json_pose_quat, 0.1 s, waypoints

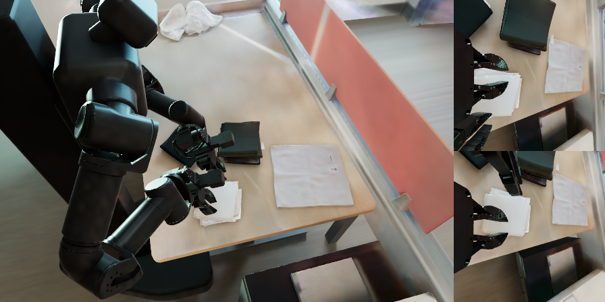R 194 -168 102, 42 -4 -91, -18 -98 -5, 30. L 259 -52 107, 41 -12 -90, -18 -98 5, 30. Camera 116 -663 1122, 15 57 -81, 97 -25 0
{"right": {"position": [0.194, -0.168, 0.102], "rotation": [0.002, -0.972, 0.095, -0.217], "gripper": 0.030}, "left": {"position": [0.259, -0.052, 0.107], "rotation": [0.043, 0.972, -0.082, 0.217], "gripper": 0.030}}

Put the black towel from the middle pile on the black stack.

{"right": {"position": [0.187, -0.074, 0.122], "rotation": [0.047, -0.975, -0.064, -0.210], "gripper": 0.041}, "left": {"position": [0.191, 0.048, 0.117], "rotation": [0.014, 0.974, 0.062, 0.219], "gripper": 0.040}}
